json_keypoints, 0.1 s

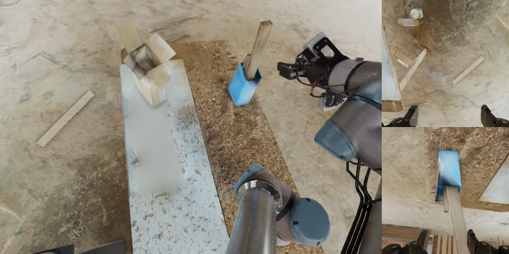R 425 -430 355, 80 4 -60, -8 100 -5, 58. L 378 432 433, 47 -1 -88, 0 100 -1, 87. Camera 73 -13 773, 41 -17 -89, -21 -97 9
{"right": {"points": [328.9, -434.7, 427.5, 427.8, -468.7, 357.1, 421.3, -391.4, 353.5]}, "left": {"points": [321.5, 433.6, 538.6, 378.4, 486.0, 432.4, 378.5, 378.6, 433.7]}}

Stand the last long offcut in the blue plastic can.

{"done": true}
